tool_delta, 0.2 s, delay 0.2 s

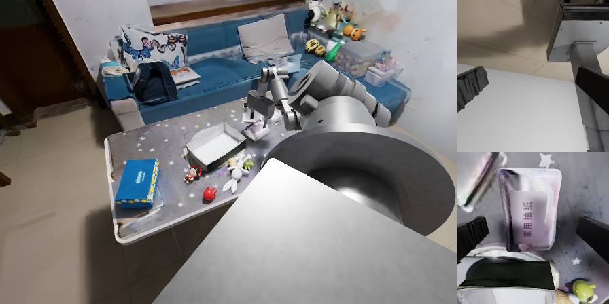R 165 826 969, 0 100 0, 64 0 -77, 96. L -701 757 -94, 58 68 -44, 61 0 80, 96. Base. Head -52 48. Camera 918, -1 75 66, 100 1 0

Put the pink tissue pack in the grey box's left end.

R501499505500500500500 L500500500 B500500500
